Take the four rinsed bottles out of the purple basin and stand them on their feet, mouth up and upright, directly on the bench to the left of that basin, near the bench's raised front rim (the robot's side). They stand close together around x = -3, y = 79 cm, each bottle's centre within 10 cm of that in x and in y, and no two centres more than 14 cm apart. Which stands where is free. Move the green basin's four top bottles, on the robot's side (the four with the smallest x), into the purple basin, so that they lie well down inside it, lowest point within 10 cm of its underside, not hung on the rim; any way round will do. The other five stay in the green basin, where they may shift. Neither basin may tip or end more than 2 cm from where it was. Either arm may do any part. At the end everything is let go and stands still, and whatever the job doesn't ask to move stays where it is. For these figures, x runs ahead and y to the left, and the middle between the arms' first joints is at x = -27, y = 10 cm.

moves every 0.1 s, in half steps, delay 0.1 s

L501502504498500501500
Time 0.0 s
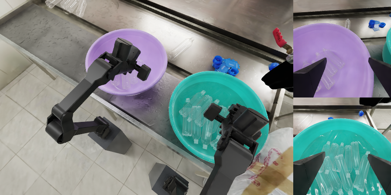C566 R588641293545563563581500442086 L494642359545564562580502440087

L505508513492496501500
L507514525485492499500
L510522537478488498500
L510534550470486499500
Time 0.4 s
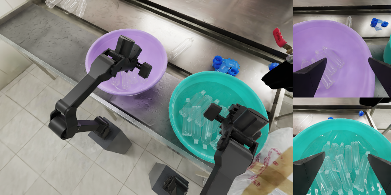C566 R588641293545563563581500442086 L495644362542569559583498444087

L512544560464482496500
L509554565460478496500
L507564570458474497500
L501574572454472496500
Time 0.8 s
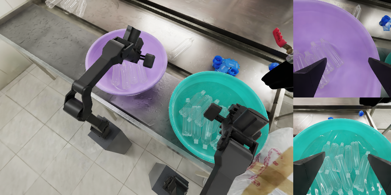C566 R588641293545563563581500442086 L497654374536582545589484458087

L497582572454470496500
L490588566456468495500
L488590560456468495500
L484590553458470497500
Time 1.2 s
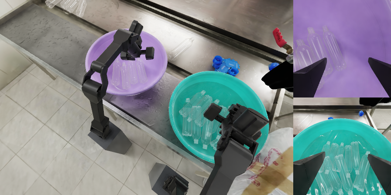C566 R588641293545563563581500442086 L496671388530592525595473486087

L480584544463472497500
L481578535467474497500
L484564525473478497500
L489546517480484497500
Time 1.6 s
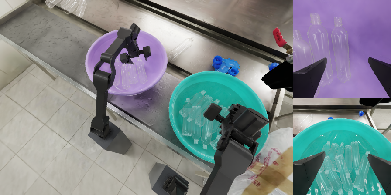C566 R588641293545563563581500442086 L492688396528596506595472512087

L493528509489490498500
L498510505
hold
hold
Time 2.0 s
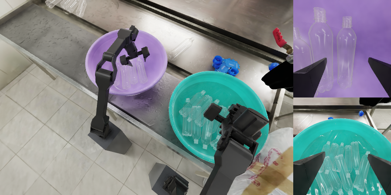C566 R588641293545563563581500442086 L490693397528596501594472521087

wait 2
L506508498498502501495
L508516499497502499495
L512520498497502499492
L507514497497500499492
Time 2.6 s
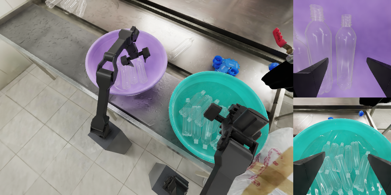C566 R588641293545563563581500442086 L492695397529596500594472520078

L506516498498500501492
L504514500500500500492
L504516500500500500495
L504516499500500500496
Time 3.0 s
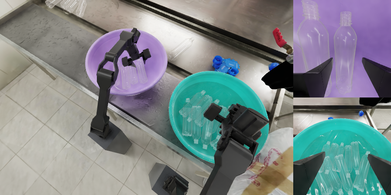C566 R588641293545563563581500442086 L493698397529596500594472520062

L504514499500500500495
L504512500
L504510500
L502512499
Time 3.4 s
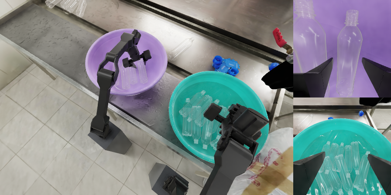C566 R588641293545563563581500442086 L494700397529596500594471520058

L502510499
L502510499
L502510499
L503510501
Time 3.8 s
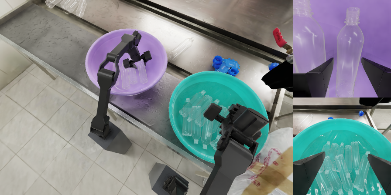C566 R588641293545563563581500442086 L494702397529596500594471520057

L503510501
L502510499
L502510499
L504508500
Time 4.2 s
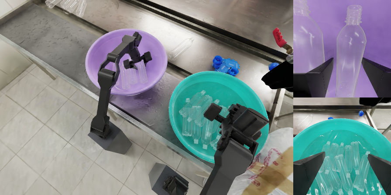C566 R588641293545563563581500442086 L495704397529596500594472520057

L503506501
L500504500498500501495
L500502500498500501495
L500500500500500500492
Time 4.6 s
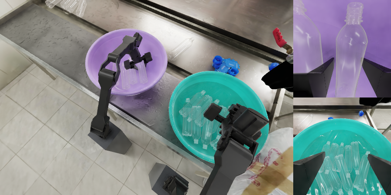C566 R588641293545563563581500442086 L495705397529596499594472520053

L500500500500500500492
L500500500500500500495
L500500500500500500492
L500500500500500500495
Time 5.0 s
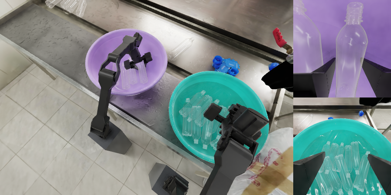C566 R588641293545563563581500442086 L495705397529596499594472520049

L500500500500500500495
L500500500500500500506
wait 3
L498494505504500499500
L494478517513498495500
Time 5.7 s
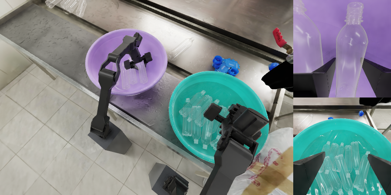C566 R588641293545563563581500442086 L495705397529596499594472520048

L487456533527498492500
L479432546538496488500
L472414551546494485500
L466398551552494485500
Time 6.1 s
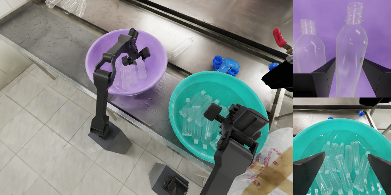C566 R588641293545563563581500442086 L492695404535592519591462516048

L459388545556494485500
L458386535555494488500
L458390524552494491500
L462404512545494494500
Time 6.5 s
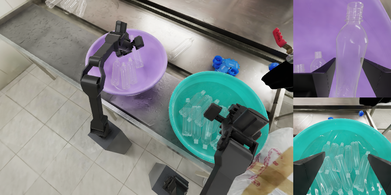C566 R588641293545563563581500442086 L485674413542575552586450503048

L470426505535496496500
L481454501522498496500
L492482501510498498500
hold
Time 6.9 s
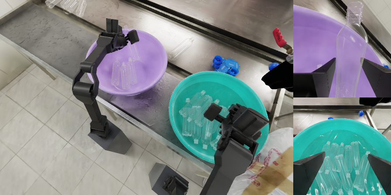C566 R588641293545563563581500442086 L479661415542560568585447494048

hold
hold
hold
L486490508504498499500
L442466526515488499500
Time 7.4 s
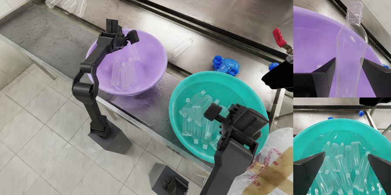C566 R588641293545563563581500442086 L479661415542560568585447494048

L383432546531474497500
L332400553544462498500
L301384539552458502500
L294378515553456506500
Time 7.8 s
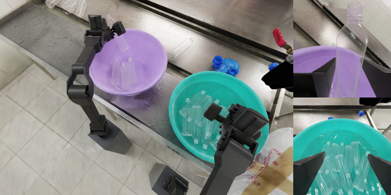C566 R588641293545563563581500442086 L454646424528542586585447498048

L309384493550458509500
L351404479540468509500
L408440481524480506500
L462474491510492503500
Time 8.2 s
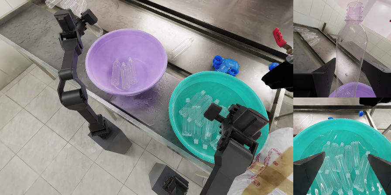C566 R588641293545564563581500442086 L419625424502513599587451504048

L496496500
hold
hold
hold
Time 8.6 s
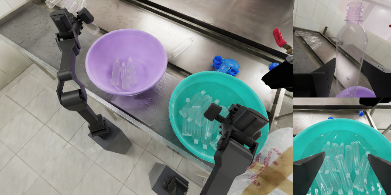C566 R588641293545564563581500442086 L417624424501511599587451505048

hold
L493506503501498502500
L473526512501492508500
L445552523501486515500
L420578530501480519500
L401596527500476523500
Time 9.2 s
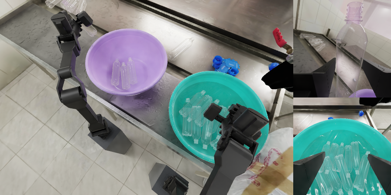C566 R588641293545564563581500442086 L410631427494510599590457509048

L389610518499472526500
L385620507496470529500
L386622494496470529500
L394616480495470527500
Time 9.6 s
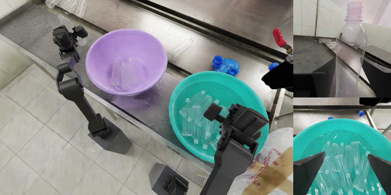C566 R588641293545564563581500442086 L388653429475509596593475527048

L408604471495472526500
L423588467493476522500
L446566471496484517500
L467540480497490510500
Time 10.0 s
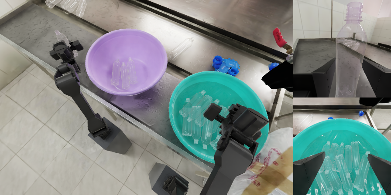C566 R588641293545564563581500442086 L371673423457507590590492543048

L486516492
L497504499
hold
hold
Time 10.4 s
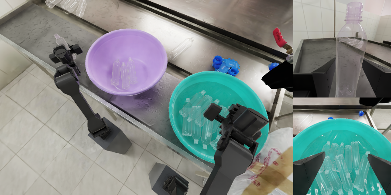C566 R588641293545564563581500442086 L368677421455506589589495546048

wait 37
L500502500
L499508498
L502510499
L502510499
L503510501
L500510500501500502500
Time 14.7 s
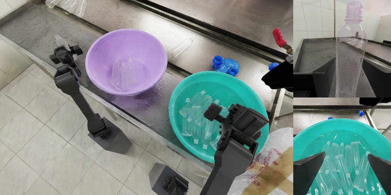C566 R588641293545564563581500442086 L368679421454506589589495546048

L500510500
L500510500
L500508500
L500508500
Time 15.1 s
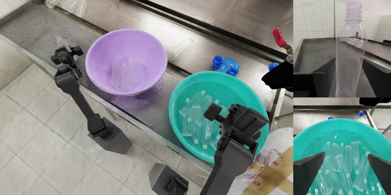C566 R588641293545564563581500442086 L368681421454505589589495546048

L500510500503500501500
L502510499
L502508499
hold
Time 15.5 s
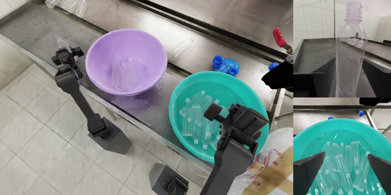C566 R588641293545564563581500442086 L368682421454504589589495546048

hold
L500500500500500500523
L500500500500500500523
L500500500500500500513
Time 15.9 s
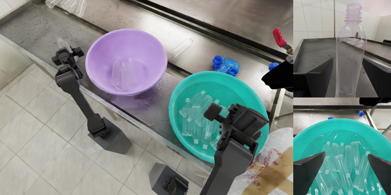C566 R588641293545564563581500442086 L368682421454504589589495546066

hold
hold
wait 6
L501494497499502496500
L506480487496502491500
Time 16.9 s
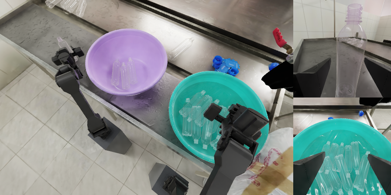C566 R588641293545564563581500442086 L369682421454504589589495546070

L514464475494500483500
L523452459492500473500
L533450445490500467500
L539454432490498467500
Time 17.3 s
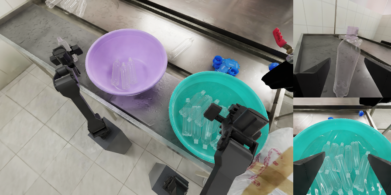C566 R588641293545564563581500442086 L372675415456514588587486546070

L543462428488498468500
L542470429491496471500
L535484440493496477500
L523492459494498485500
